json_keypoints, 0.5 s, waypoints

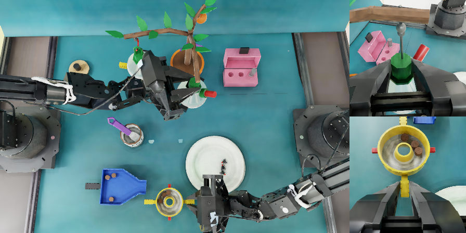R -187 -33 63, 4 72 -69, 100 -3 3, 12. L 107 -40 207, 27 -92 -27, -96 -28 1, 25. Camera -138 11 796, 26 0 -97, -1 -100 0
{"right": {"points": [-191.3, -120.2, 146.0, -202.5, -32.9, 63.0, -170.9, -33.8, 63.8]}, "left": {"points": [74.7, 70.7, 238.9, 85.9, -46.6, 207.1, 128.6, -34.0, 206.6]}}

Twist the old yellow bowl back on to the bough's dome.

{"right": {"points": [-190.3, -120.3, 145.7, -196.6, -33.0, 63.0, -176.6, -33.6, 63.3]}, "left": {"points": [74.4, 70.9, 237.6, 97.6, -43.2, 206.9, 116.8, -37.5, 206.8]}}
